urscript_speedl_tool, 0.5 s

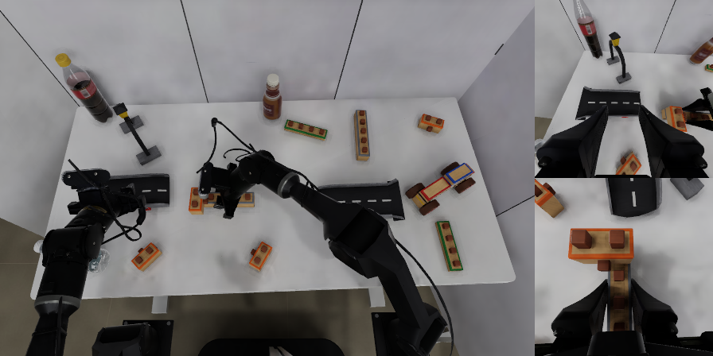R -128 820 328, -49 87 -1, 2 2 100, 31. L -325 669 290, -8 68 73, 99 0 10, 47. Camera 852, 0 90 43, 100 0 0

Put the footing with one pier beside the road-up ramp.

speedl(in_tool([-0.034, 0.003, -0.101, -0.28, -0.14, 0.61]), a=5) # right
rq_move(206) # right
speedl(in_tool([0.000, 0.000, 0.000, 0.00, 0.00, 0.00]), a=5) # left
rq_move(133) # left
